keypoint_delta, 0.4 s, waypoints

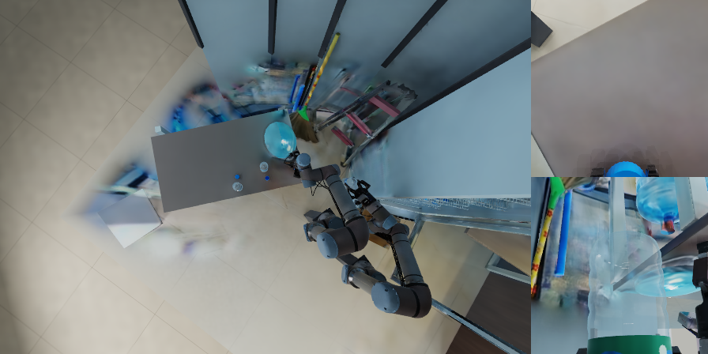R 502 1260 104, -53 36 77, -83 -1 -56, 54. L 215 1469 217, 1 100 0, -96 1 28, 30. Camera 1488, 0 99 10, 100 0 0

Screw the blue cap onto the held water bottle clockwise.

R500500500467500478533500522 L558357476529500491471500508
